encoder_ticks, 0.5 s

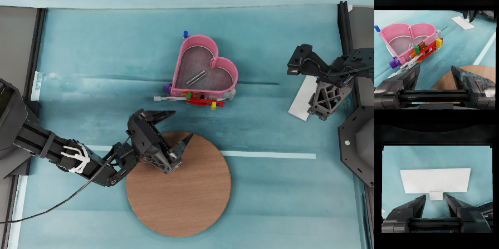R joints -39 -9 62 -2 41 -9, 119 -334 18, -2 -5 -100, 88 -48 1, 41. L joints -18 24 40 -66 -63 24, 30 25 62, 61 -74 -28, -77 -63 -1, 64. Camera -184 37 815, 27 -3 -96, 2 -100 4
1609,1942,2748,2025,2517,1944,41,1843,2325,2505,1292,1335,2325,64

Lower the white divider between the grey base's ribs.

1609,1950,2754,2022,2501,1948,36,1843,2325,2505,1292,1335,2325,65
